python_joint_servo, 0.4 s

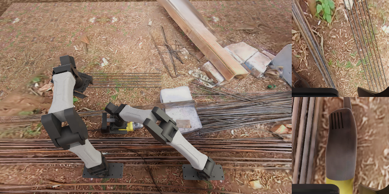R joints 58 147 113 -41 -12 -39, 256 183 22, -6 31 -95, 99 15 -2, 71. L joints 18 102 94 -59 -4 -54, 386 353 265, 36 19 -91, 90 -32 29, 73. Camera -84 17 959, 52 2 -85, 2 -100 -2
right.servo_j([1.013, 2.570, 1.964, -0.723, -0.218, -0.674])
right.gripper.move(0.071)
left.servo_j([0.317, 1.775, 1.640, -1.024, -0.067, -0.939])
left.gripper.move(0.073)

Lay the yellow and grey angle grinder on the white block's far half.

right.servo_j([1.010, 2.570, 1.966, -0.729, -0.225, -0.675])
right.gripper.move(0.015)
left.gripper.move(0.074)
